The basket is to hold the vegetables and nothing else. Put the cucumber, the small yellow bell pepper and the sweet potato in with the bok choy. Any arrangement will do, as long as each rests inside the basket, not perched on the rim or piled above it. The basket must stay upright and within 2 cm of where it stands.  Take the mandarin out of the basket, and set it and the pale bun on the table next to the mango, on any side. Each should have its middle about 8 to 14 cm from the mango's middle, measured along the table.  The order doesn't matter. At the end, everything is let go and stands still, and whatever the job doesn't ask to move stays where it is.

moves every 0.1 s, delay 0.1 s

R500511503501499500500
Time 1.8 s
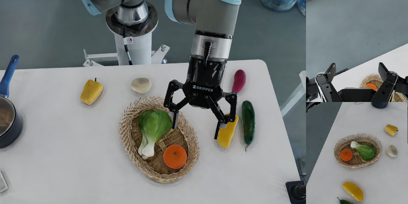C562 R524654303487569428593484468088

R499521506502498500500
R499542512509489499500
R498553516514482499500
R498565520522472501500
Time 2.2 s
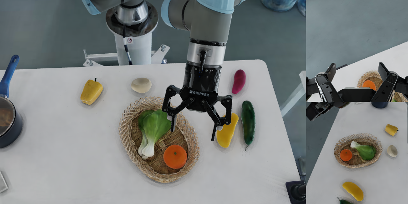C562 R524664305493574433596486475088

R498568520525468503500
R498573520528465506500
R498572519527466508500
R498572519526466511500
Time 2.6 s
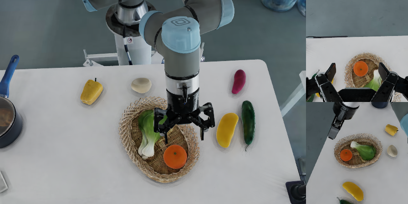C562 R523690313511591461599493511088

R497572517525466513500
R497569515520470514500
R497566512516475513500
R499552507509485508500
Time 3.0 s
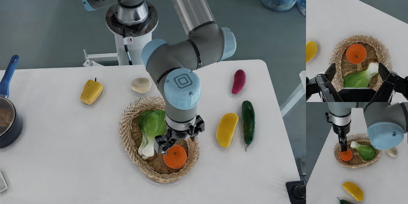C562 R522716319505600494587499548088

R500539503505492504500
R500518501
R500508501
hold
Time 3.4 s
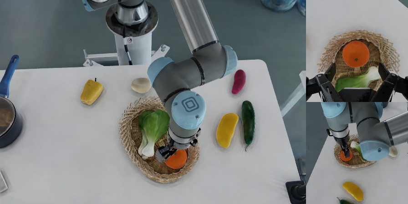C562 R522729321500600500582500557088

hold
R501510500
R502521501
R502533501
R501538501
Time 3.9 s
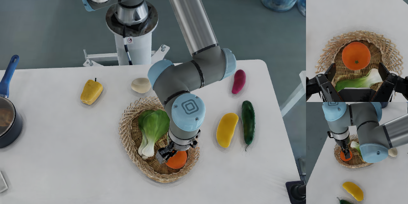C562 R522735321500600500582500557088

R500534500
R500526500
R500517500
R500514500
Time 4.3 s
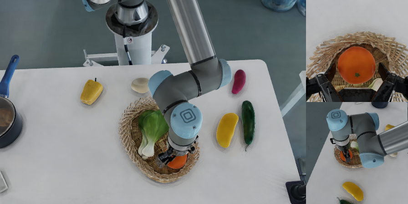C562 R522745321500600500582500557088

R500508500500500500460
R500503500500500500460
R500499500500500500460
R500499500500500500460
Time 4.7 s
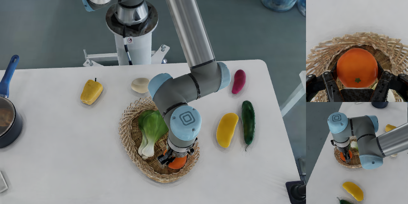C562 R522747321500600500582500557074

R500499500500500500460
R500499500500500500460
R500490500
R500481500
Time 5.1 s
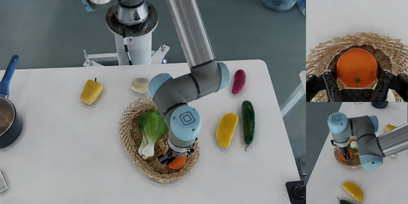C562 R522747321500600500582500557073

R503459499499501500490
R506445499
R530445497499509500490
R551456496500516500490
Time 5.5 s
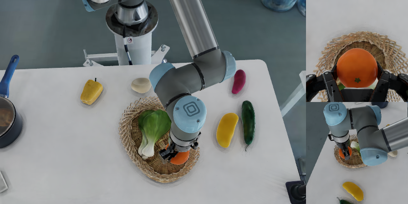C562 R524733321500600500583500556073

R571474495500523500490
R574487496500524500490
R577502495500525500490
R577508495500525500490
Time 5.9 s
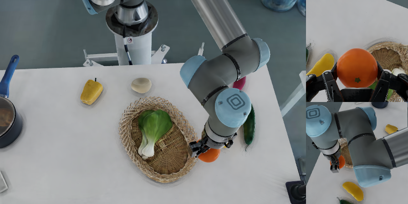C562 R552723318500600500596501528073

R569524495500523500490
R561535497500520499490
R536540498500512499490
R519535499500506500490
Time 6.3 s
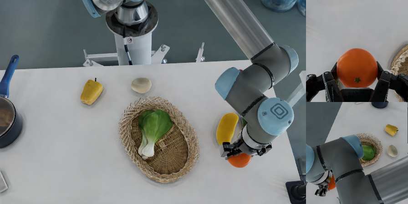C562 R572732317500600500600500504073

R504521500
R502510500
hold
hold
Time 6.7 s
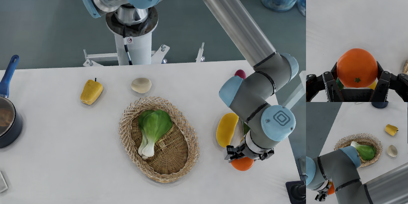C562 R575738317499600500600501501073

R500510500
R500519500
R500524500
R500523500
R500518500
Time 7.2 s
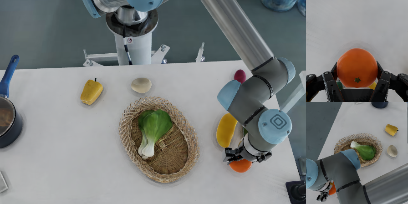C562 R575745317500600500600500501073

R500514500
R500507500
R500504500
hold
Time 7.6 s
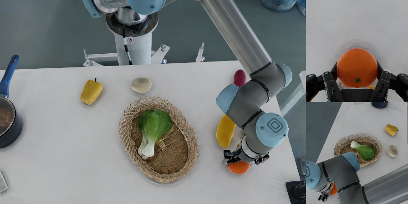C562 R575748317500600500600500501073

hold
hold
R500499500500500500515
R500498500500500500515
R500498500500500500515
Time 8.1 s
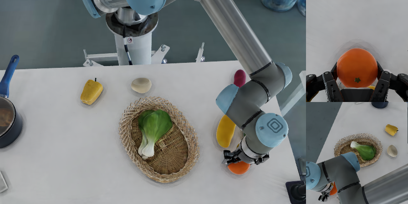C562 R575749317499600500600501501076

R500498500500500500508
hold
hold
hold
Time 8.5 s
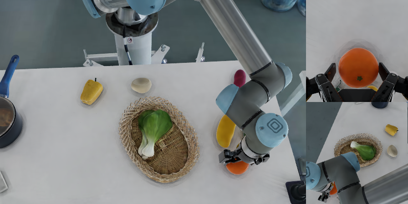C562 R575749317499600500600501501088

hold
R500491500
R500484500
R504470507
R507462514
R516465534500502504500
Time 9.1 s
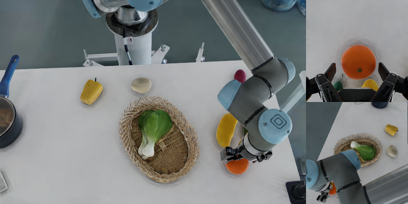C562 R576741318499600500600501501088

R522476550500503508500
R528489562500503511471
R528495562500502510471
R526502559500502510473
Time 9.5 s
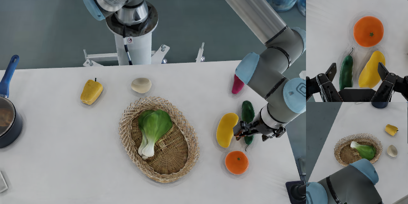C562 R586733338488599500599512498070

R525504556500502509489
R517508542500502506500
R512510531
R504507514
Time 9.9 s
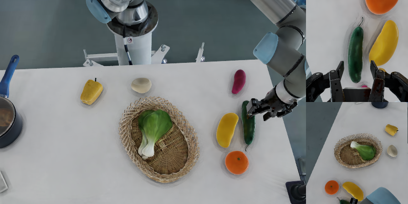C562 R593735354480598500598520496059

R503503506
hold
hold
R497513500
R495525500
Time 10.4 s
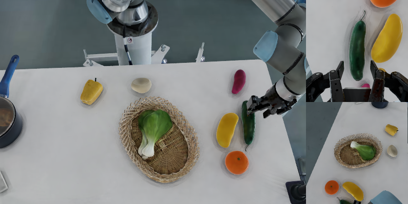C562 R594736356480598500598520495059

R492534500
R493533500
R494526500
R496520501
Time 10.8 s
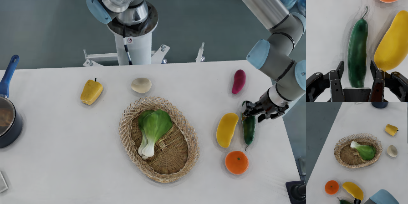C562 R592746356480598500598520495059

R497511501501499501460
R498506500501499501460
R499502500500500500460
R499502500500500500460
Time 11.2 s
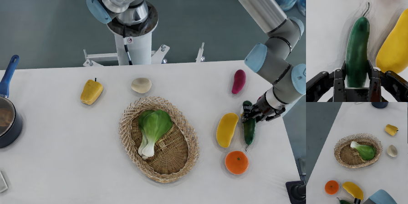C562 R591749356480598501598520496044

R499502500500500500460
R499501500500500500460
R499501500500500500460
hold
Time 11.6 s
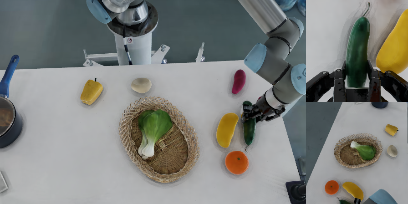C562 R591749356480598500598520496043

hold
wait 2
R501491500
R503482500
R503459497
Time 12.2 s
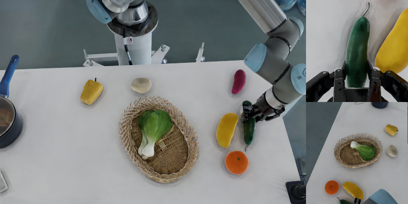C562 R591748356480598501598520496043

R501444496
R480439488500499497490
R459446481500498495490
R438464475500497493490
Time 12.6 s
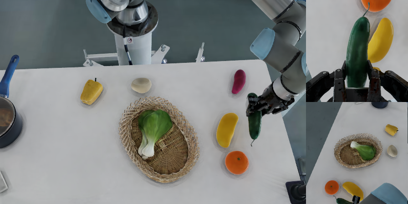C562 R587730354482598501598518497043

R433476474500497493490
R427491473500496493490
R427495473500496493490
R426503473500496494490
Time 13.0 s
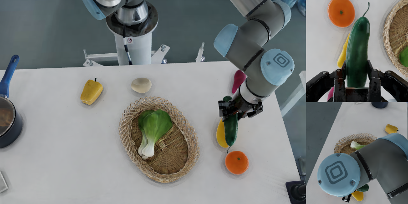C562 R562721345490600500599510501043

R427506474500497494490
R432517475500497494490
R436524477500498494490
R457531484500499497490
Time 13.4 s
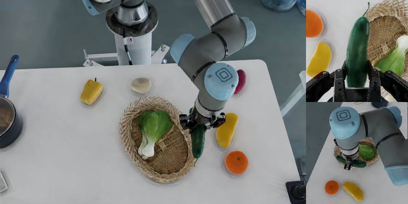C562 R533726334499600500600501506043

R475532492
R494521498
R497510499
hold
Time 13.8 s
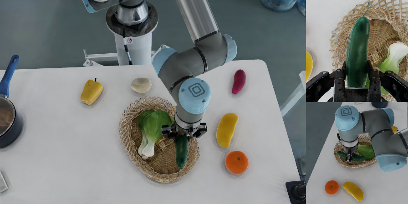C562 R527734332500600500600500506043

hold
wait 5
R500509500
R500518500
R500523500
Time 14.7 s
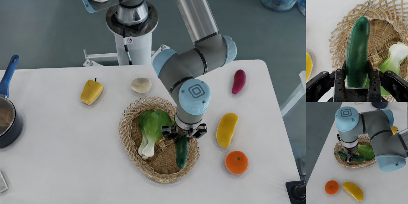C562 R527737332499600500600501506043

R500521500
R500517500
R500513501
R500507501
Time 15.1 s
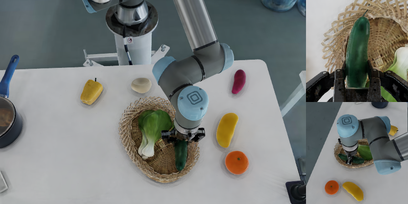C562 R527744332499600500600501506043

R500503501
hold
hold
hold
R500499500500500500514
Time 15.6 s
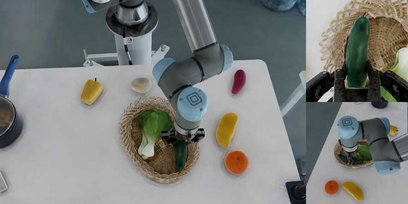C562 R527744332499600500600501506043

R500498500500500500509
R500498500500500500509
R500498500
R500498500
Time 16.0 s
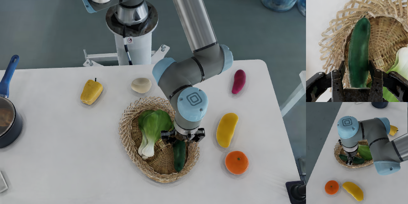C562 R527744332499600500600501506052

R500498500
R500498500
hold
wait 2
R500490500
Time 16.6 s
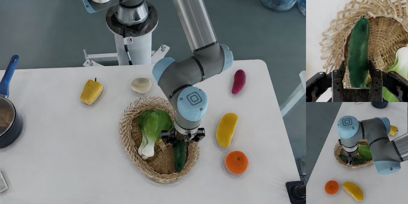C562 R527744332499600500600501506051

R500481500
R492469513500501499500
R484464527500503499500
R472471548500513500500
